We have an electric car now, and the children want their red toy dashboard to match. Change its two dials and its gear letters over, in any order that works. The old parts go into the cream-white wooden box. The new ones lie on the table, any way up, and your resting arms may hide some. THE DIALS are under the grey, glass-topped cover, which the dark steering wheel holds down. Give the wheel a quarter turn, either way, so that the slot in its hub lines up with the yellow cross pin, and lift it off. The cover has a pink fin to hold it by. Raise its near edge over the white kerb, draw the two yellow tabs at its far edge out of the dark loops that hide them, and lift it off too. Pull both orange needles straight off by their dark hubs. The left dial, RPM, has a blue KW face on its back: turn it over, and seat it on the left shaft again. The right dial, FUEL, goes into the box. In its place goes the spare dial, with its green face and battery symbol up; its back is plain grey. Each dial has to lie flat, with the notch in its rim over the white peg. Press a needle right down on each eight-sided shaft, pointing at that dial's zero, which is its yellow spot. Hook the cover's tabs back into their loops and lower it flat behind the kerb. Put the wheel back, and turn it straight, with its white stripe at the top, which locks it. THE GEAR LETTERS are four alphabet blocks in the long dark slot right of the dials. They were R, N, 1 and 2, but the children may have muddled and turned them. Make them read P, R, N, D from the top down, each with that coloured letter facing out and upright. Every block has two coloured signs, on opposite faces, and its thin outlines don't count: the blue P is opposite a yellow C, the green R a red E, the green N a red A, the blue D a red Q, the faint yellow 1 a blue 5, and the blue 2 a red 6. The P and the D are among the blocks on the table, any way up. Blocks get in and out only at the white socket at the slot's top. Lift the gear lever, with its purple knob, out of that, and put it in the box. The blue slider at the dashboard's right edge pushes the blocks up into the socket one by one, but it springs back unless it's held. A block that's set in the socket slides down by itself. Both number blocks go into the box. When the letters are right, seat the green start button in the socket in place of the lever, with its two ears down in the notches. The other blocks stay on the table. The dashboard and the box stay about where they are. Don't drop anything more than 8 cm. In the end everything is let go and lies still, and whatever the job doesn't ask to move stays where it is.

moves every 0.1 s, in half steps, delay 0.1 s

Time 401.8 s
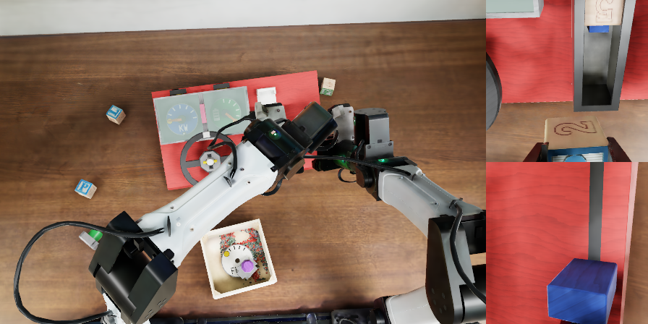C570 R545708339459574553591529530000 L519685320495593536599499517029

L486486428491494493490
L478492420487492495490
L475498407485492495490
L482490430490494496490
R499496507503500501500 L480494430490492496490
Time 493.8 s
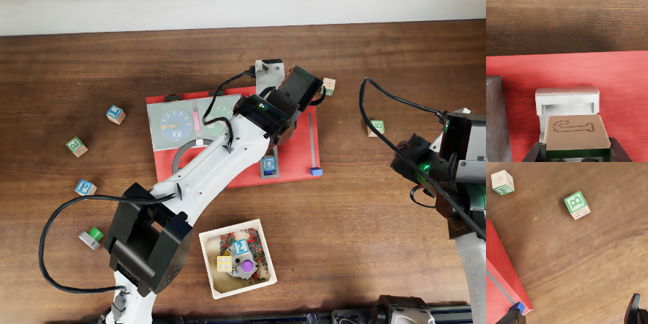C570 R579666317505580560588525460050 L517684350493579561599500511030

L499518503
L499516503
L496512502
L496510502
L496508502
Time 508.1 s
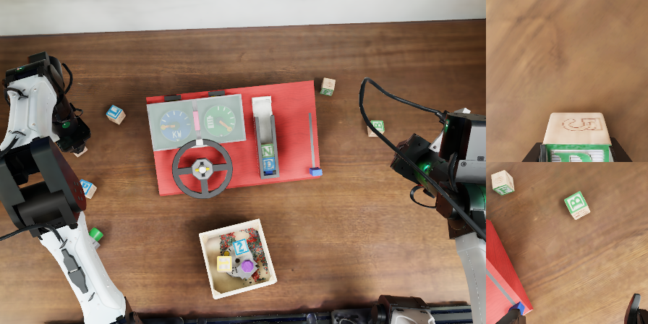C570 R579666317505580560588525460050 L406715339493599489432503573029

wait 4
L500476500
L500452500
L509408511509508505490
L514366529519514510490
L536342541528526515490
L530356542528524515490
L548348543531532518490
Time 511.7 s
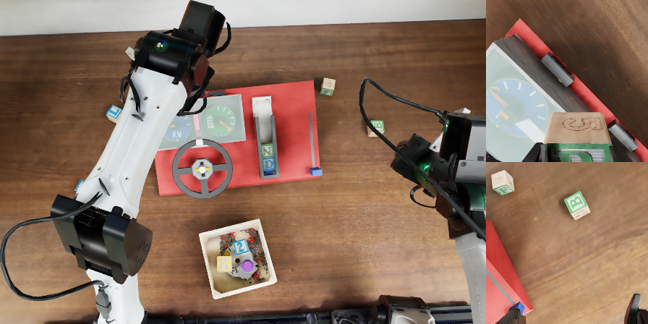C570 R579666317505580560588525460050 L477665349480590539560480577029

L560436478518538517490
L546440481517530515490
L556440477517534515490
L560442478518536517490
L546442479517528515490
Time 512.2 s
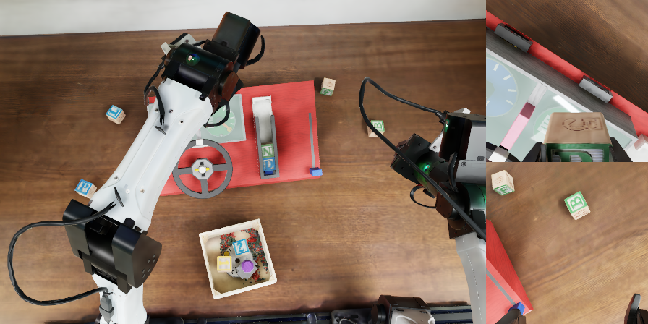C570 R579666317505580560588525460050 L489664347483588545577483562029

L553448476517532515490
L558452478519536516490
L546452479516530513490
L553458476515532516490
L557464481517534515490
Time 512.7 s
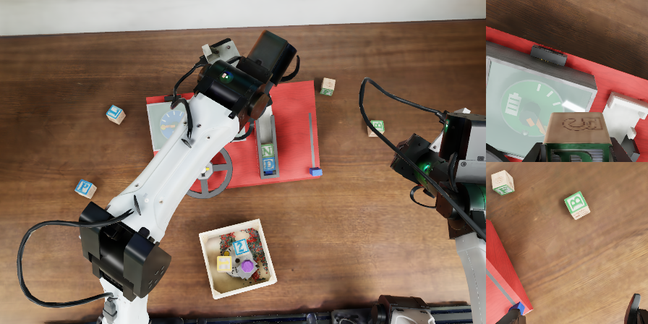C570 R579666317505580560588525460050 L502665345487585551590488542029

L549468482517530515490
L548486485512528514490
L543500495513526516490
L540504497510522515490
L528516499506518515490
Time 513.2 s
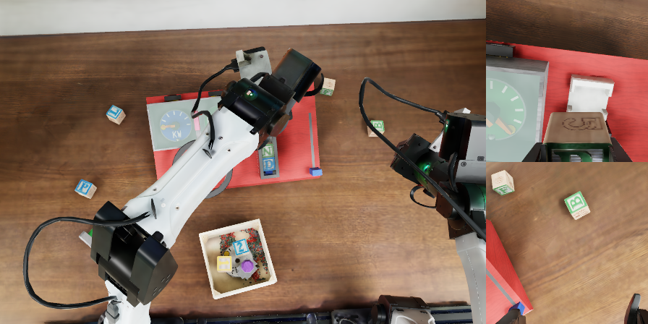C570 R579666317505580560588525460050 L513669344492582557597493524029

L520524507505512513490
L512528508503508512490
L506516504502504510490
L505506507503502507490
L504498509506502504490
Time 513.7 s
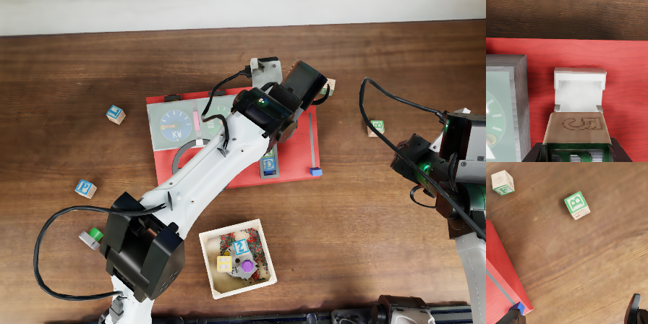C570 R579666317505580560588525460050 L516677345491582557599499517029

L502498510507502501490
L499500509505500502490
L500498506
L499498509
L498498512
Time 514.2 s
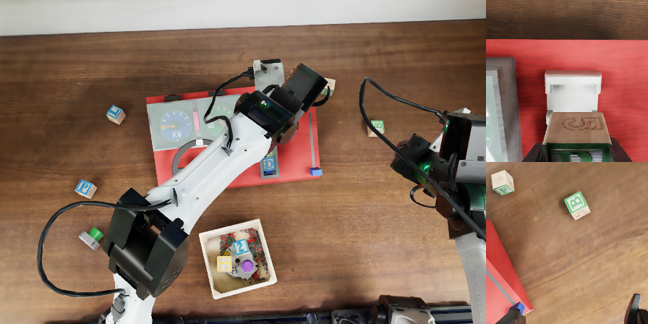C570 R579666317505580560588525460050 L517680347492581558599498516029

L495498509
L494492507
L493488505
L496484506
L496484506
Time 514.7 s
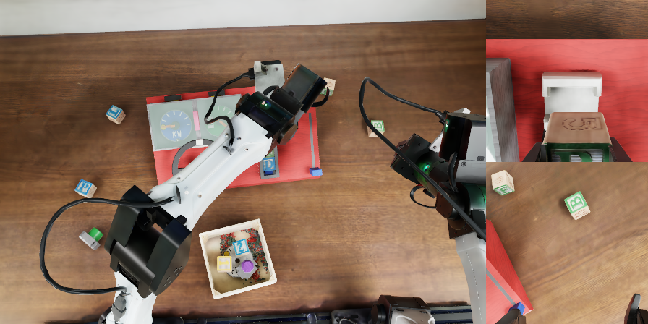C570 R579666317505580560588525460050 L517682348492581558599499515029

L497484503
L497484503
L497484503
L497484503
L497484503
L499486503
L500486504
L501486502
L501486502
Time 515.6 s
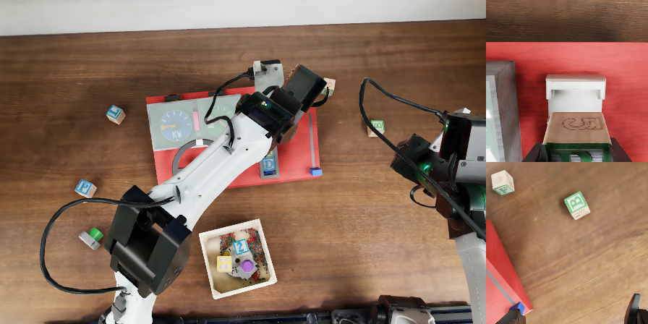C570 R579666317505579560588525460050 L517682348491581558599500516029

L502488504
L503488501
L501490502
L500494500
L500496500
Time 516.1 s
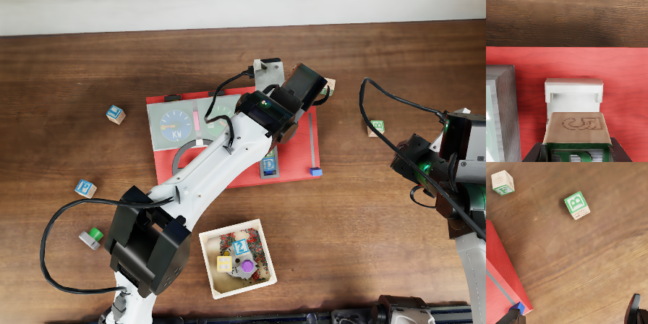C570 R579666317505579560588525460050 L517681348491580559599499516029

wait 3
L498502501
L495506504499502498490
L495514509
L497520510
L500528504
L503536501496504500490
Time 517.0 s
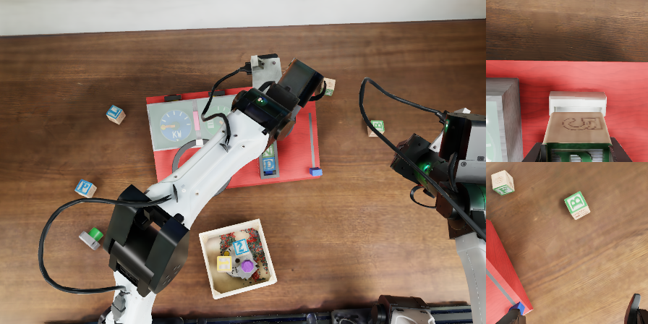C570 R579666317505579560588525460050 L516680351491579561599498516029

L501540497494504500490
L500548494490504502490
L501550493490504502490
L503552492492502501490
L503556492490502502490
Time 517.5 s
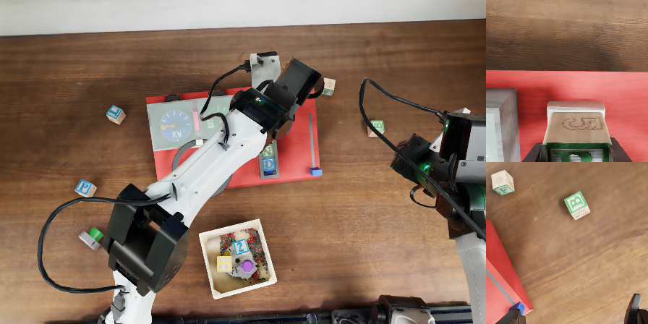C570 R579666317505579560588525460050 L516680352492578562599497516029

L503552490490502502490
L503550490490502502490
L503550490490502502490
L501550491490502502490
L503548490490502502490
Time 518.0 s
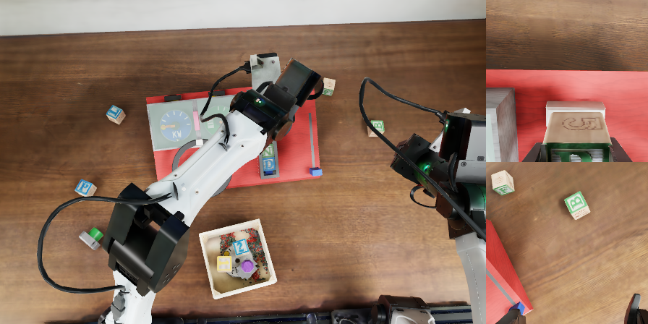C570 R579666317505579560588525460050 L516681352492578562599497516029

L503548490490504502490
L501540493490502502490
L502530495493502503490
L501518497
L499506498
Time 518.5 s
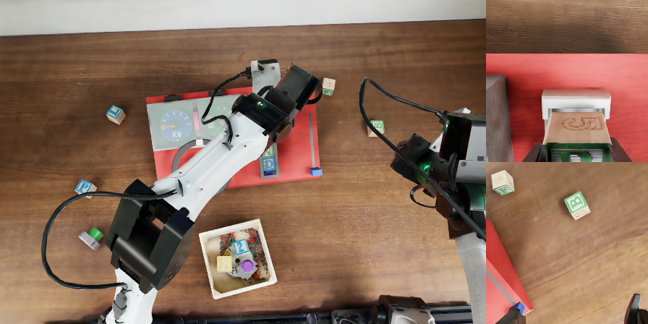C570 R579666317505579560588525460050 L516686351492580559599498515029

hold
hold
L499504498
L499506498499500498490
L499506498
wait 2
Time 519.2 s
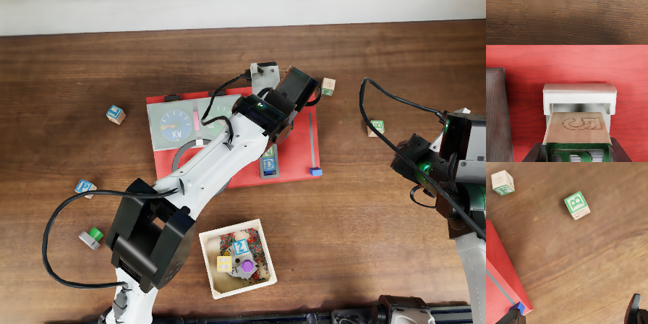C570 R579666317505579560588525460050 L516688351492581558599499515029

L503496501
hold
L502496499
hold
hold
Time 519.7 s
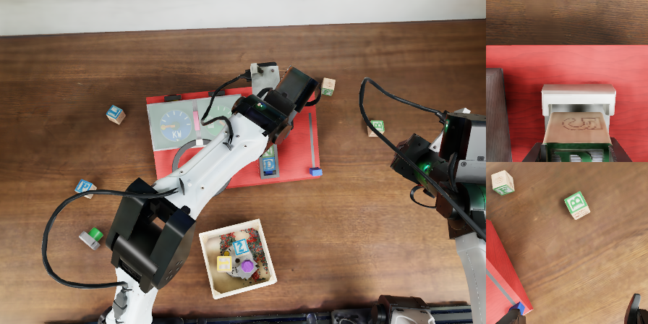C570 R579666317505579560588525460050 L516688351493581558599498515029

L500496500
L500496500
L500496500
L500496500
L500496500
L500498500
L501498502501500497490
L502502504
L500504504
L500506504
L500508506
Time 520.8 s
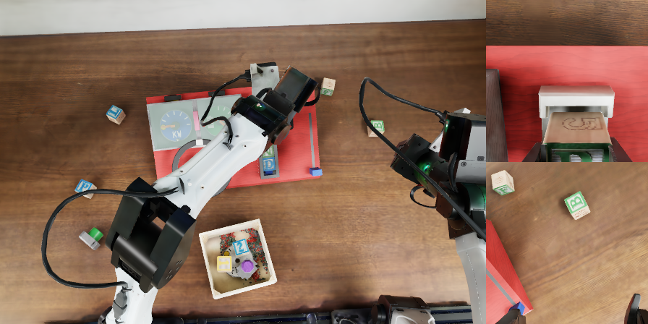C570 R579666317505579561588525460050 L516688351494581559599497515029

L499510507
L499512507
L499512507
L500512504
L500512504
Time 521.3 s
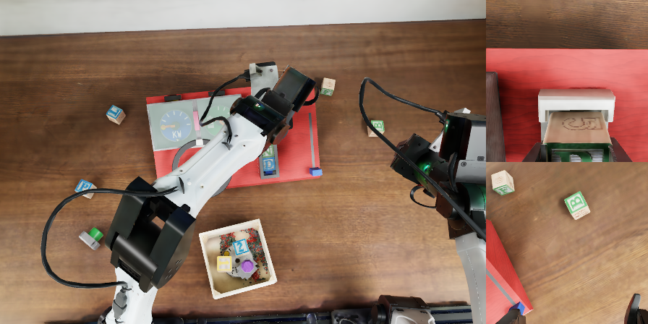C570 R579666317505579561588525460050 L516689352494580559599496515029

L500510504
L500510504
L500512504
L500510504
L499512503
L501510502
L500506500
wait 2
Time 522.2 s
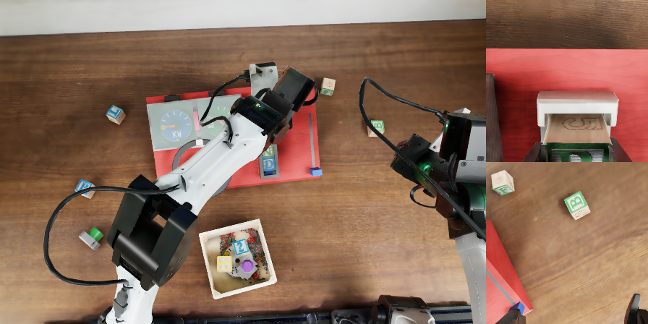C570 R579666317505579561588525460050 L516690352494581559599496515029

hold
L500500500500500500523
L500500500500500500523
L500500500500500500519
hold
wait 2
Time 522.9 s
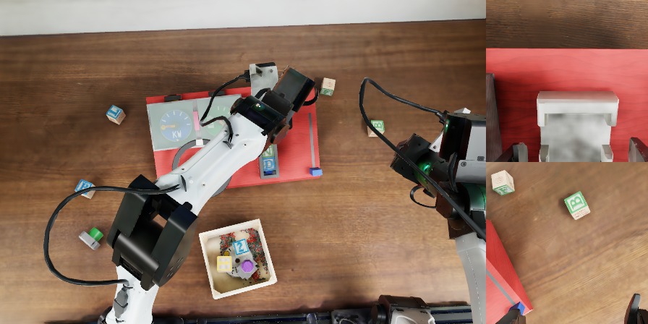C570 R579666317505579561588525460050 L516690352494581559599497515051

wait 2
L502484488
L501470476
L496444465
L492416460
L470400465506502498500
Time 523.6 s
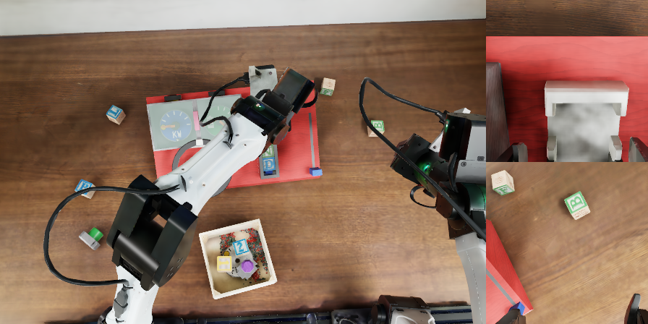C570 R579666317505579561588525460050 L515691350492582556599499515051

L445390475507504501500
L423392486508504503500
L435420494506502504500
L432448493499506507500
L428466488493510509500
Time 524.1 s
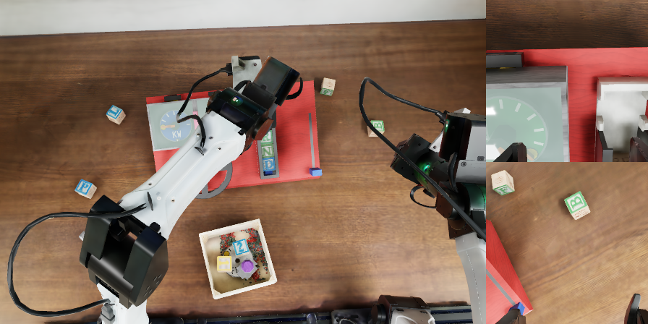C570 R579666317505579561588525460050 L506678347491582556599502513051

L414464490493512509500
L433458489498510505500
L438458484495512504500
L435466479491514506500
L419472481490514506500
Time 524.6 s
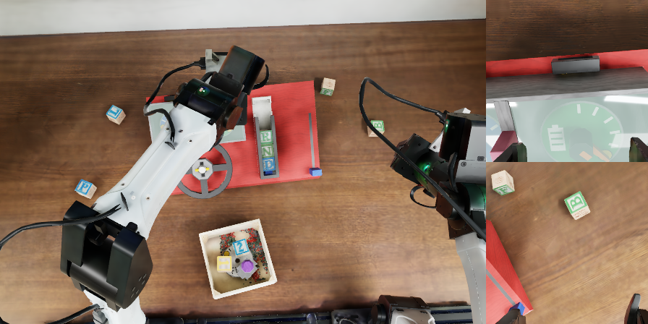C570 R579666317505579561588525460050 L491677347487585550599510509051

L438472484493512505500
L440472481493514505500
L438476476491516504500
L421478472489516505500
L439474477494512502500
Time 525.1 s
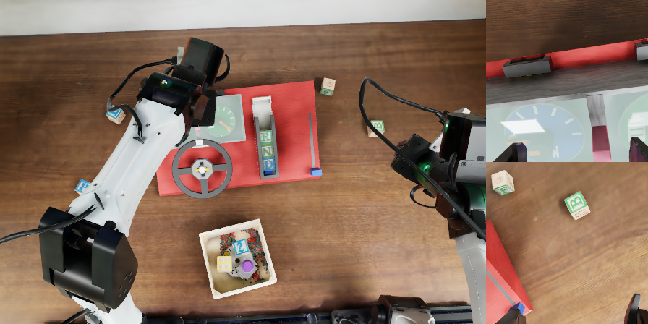C570 R579666317505579561588525460050 L476678345484589543599517503051

L444476473494514500500
L442482470492516501500
L427486465487518501500
L445482471492516501500
L450482468493516499500
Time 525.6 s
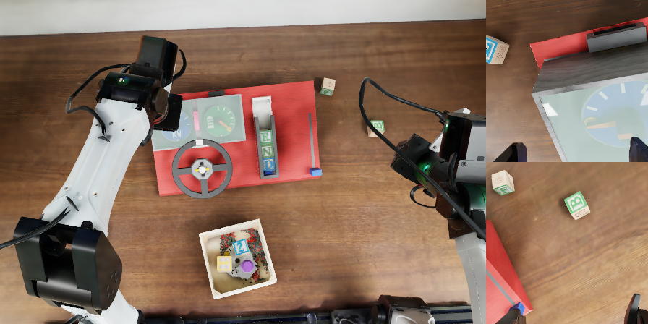C570 R579666317505579561588525460050 L460680342482592535598520497051

L448486463492518497500
L433490458490518497500
L450484467495516498500
L457488464494518496500
L455492458491520495500
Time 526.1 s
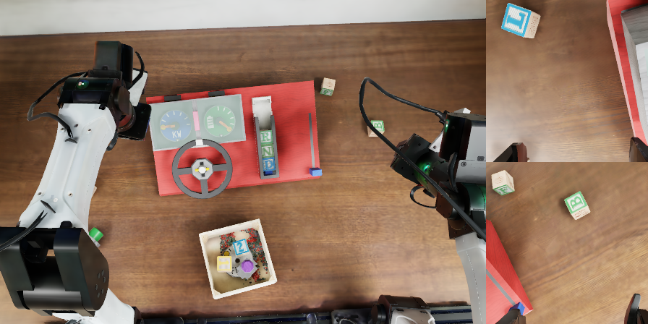C570 R579666317505579561588525460050 L446682337483595528597521489051

L439496451489518494500
L457490464495516493500
L464492460497518493500
L464498454496520491500
L449502449494520490500
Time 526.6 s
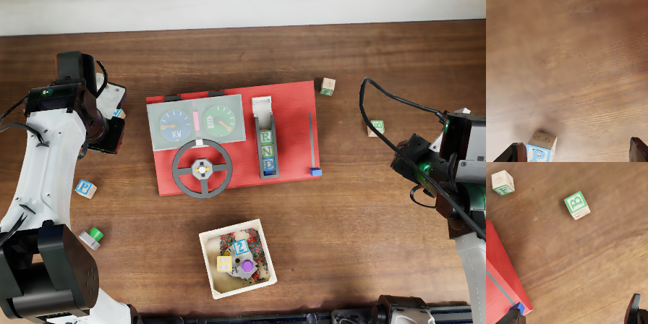C570 R579666317505579561588525460050 L434686330487597520597517480051

L465494462499518492500
L472502462498520490500
L474512457499520487500
L460518449498520486500
L473506466502516488500
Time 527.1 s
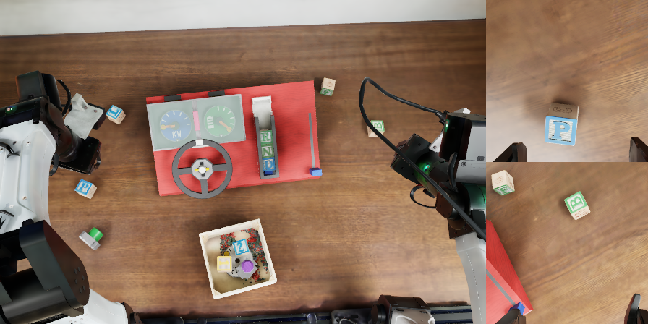C570 R579666317505579561588525460050 L423692321494599512596509472051

L484508476504516490500
L492518481504516488500
L491526478501512487500
L492526481502510488500
L501528491502510488500
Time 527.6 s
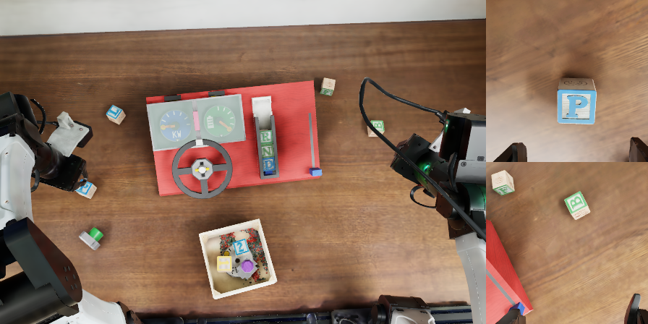C570 R579666317505579561588525460050 L416698315499599511594504466051

L509526494500508489500
L511522500501506491500
L511518500501502493500
L509516501501502493500
L508514499501500493500
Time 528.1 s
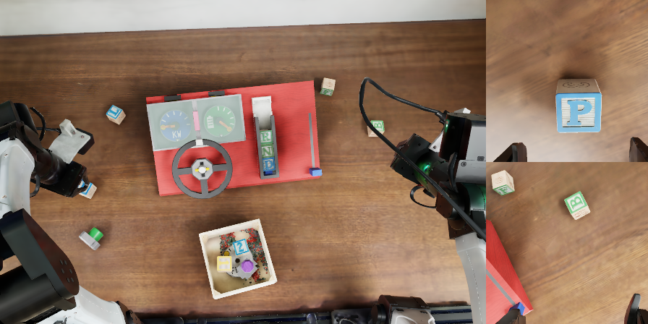C570 R579666317505579561588525460050 L416703314502600509593502463051

L508516499501500493500
L508512499501500493500
L508506499501500493500
L508502499503500492500
L509500501503500492500
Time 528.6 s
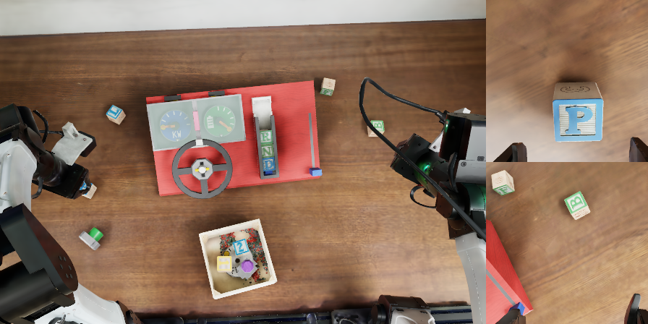C570 R579666317505579561588525460050 L416706314502600508593501463051

L509498501504500494500
L509498501504500494500
L507498501
L505496502
L503496501
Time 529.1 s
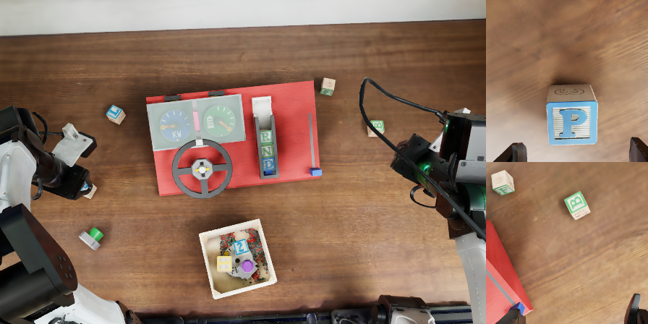C570 R579666317505579561588525460050 L416706313505599509593499463051

L500496500
L500494500
L498494501
L498494501
L498494501
L498494501
L498494501
L498494501
L496502502
L494512502
L494522502
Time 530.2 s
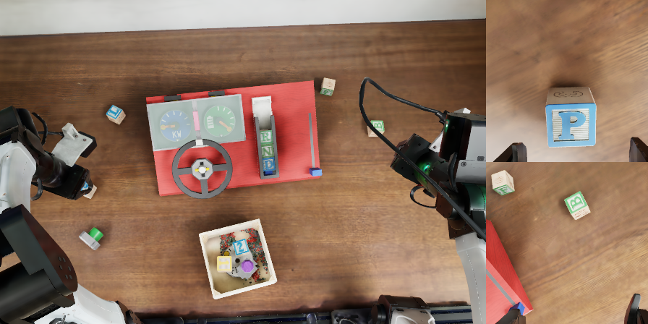C570 R579666317505579561588525460050 L416706314505599511593499463051

L499528498
L501534497
L503536497495500498500
L505534496492500497500
L507536495491500495500
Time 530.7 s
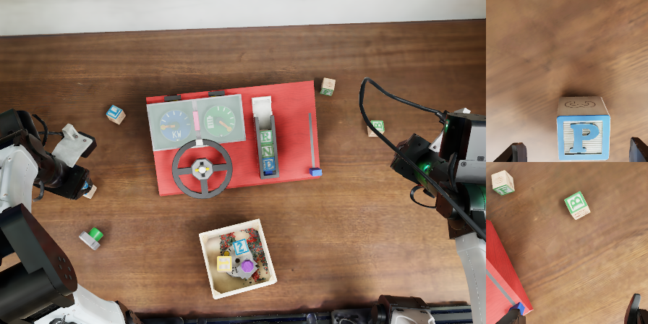C570 R579666317505579561588525460050 L416708315504599514593502463051

L505540496492500497500
L507542495492500497500
L509542494491500495500
L509542494490500496500
L509536494491500495500
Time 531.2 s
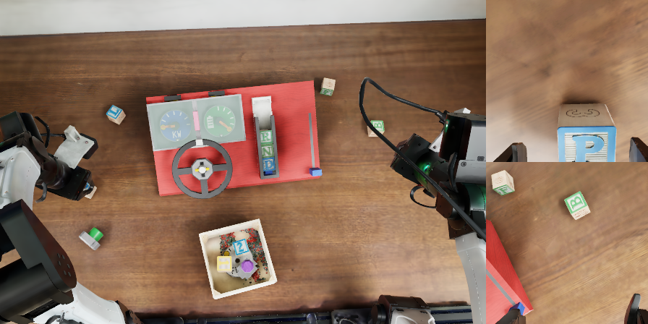C570 R579666317505579561588525460050 L415711315504599514593502463051

L509530494492500497500
L509526494492500497500
L507524495492500497500
L509524494492500497500
L507524495492500497500
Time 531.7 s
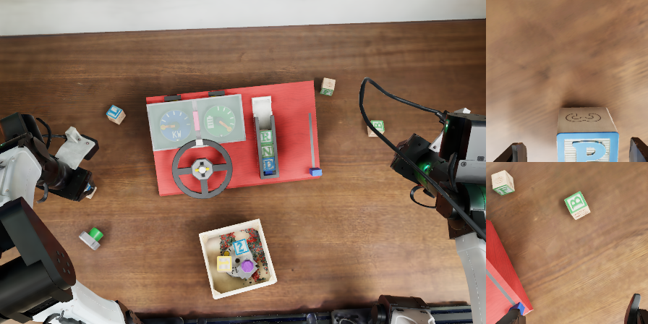C570 R579666317505579561588525460050 L415712315504599513593501463051

L507520495492500497500
L504512498
L502504499
hold
hold
